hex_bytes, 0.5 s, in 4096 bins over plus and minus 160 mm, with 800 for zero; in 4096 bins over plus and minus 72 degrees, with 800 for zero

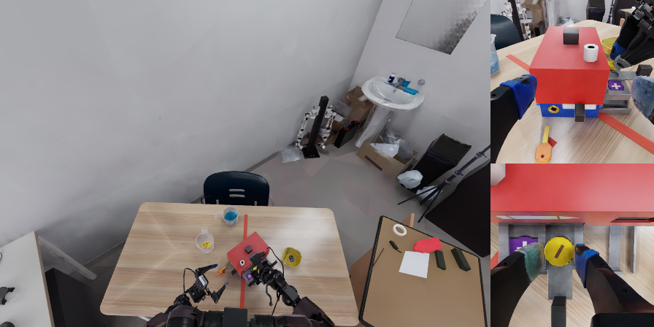R 62 1150 346, -35 82 45, 78 -1 62, 25. L -95 1089 311, 78 1 62, 62 0 -78, 80. Camera 1238, 1 74 67, 100 -1 0

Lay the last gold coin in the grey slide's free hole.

7A07F789A7F980A8099708008008008008008001E9
